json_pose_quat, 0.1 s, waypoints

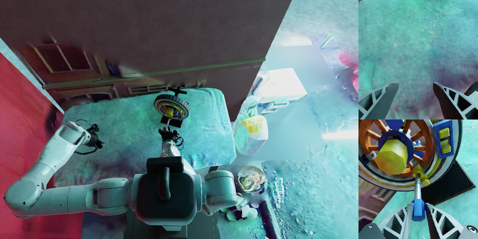R 482 7 107, 94 4 -35, -24 -67 -70, 19. L 350 380 213, 26 -22 -94, -64 -77 0, 51. Camera -169 -33 1320, 50 -3 -86, -5 -100 0
{"right": {"position": [0.482, 0.007, 0.107], "rotation": [0.244, -0.756, 0.322, -0.515], "gripper": 0.019}, "left": {"position": [0.350, 0.380, 0.213], "rotation": [0.058, 0.927, -0.334, 0.162], "gripper": 0.051}}

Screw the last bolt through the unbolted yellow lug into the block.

{"right": {"position": [0.484, 0.006, 0.107], "rotation": [0.242, -0.757, 0.321, -0.515], "gripper": 0.005}, "left": {"position": [0.350, 0.380, 0.214], "rotation": [0.061, 0.926, -0.336, 0.163], "gripper": 0.052}}
